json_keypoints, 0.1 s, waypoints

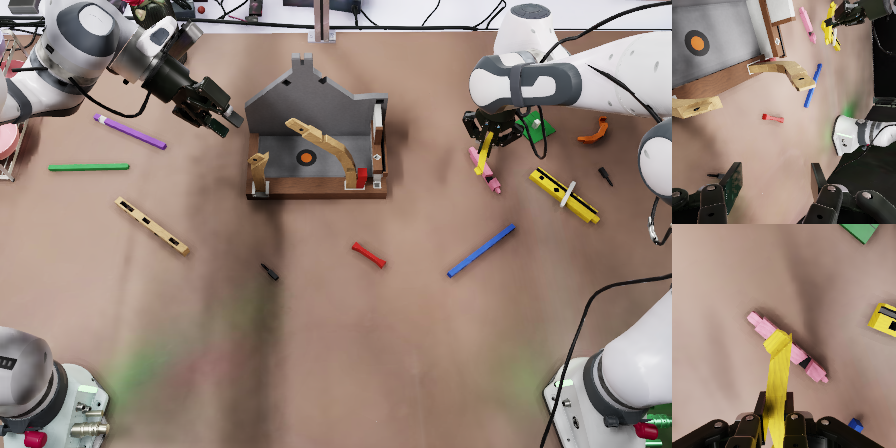R 522 -360 110, -16 0 -99, -39 -92 7, 16. L 445 180 302, -28 -73 -62, -23 -58 78, 60. Camera -188 0 1147, 45 -2 -89, -1 -100 1
{"right": {"points": [541.9, -359.6, 228.4, 529.4, -343.7, 108.8, 515.2, -376.7, 111.3]}, "left": {"points": [479.0, 268.4, 375.9, 436.0, 157.5, 332.8, 454.2, 203.4, 270.3]}}

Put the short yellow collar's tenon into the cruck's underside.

{"right": {"points": [530.7, -337.2, 242.3, 513.3, -339.3, 123.2, 510.4, -359.3, 125.7]}, "left": {"points": [482.5, 242.4, 359.0, 441.1, 130.9, 316.0, 458.7, 177.2, 253.3]}}
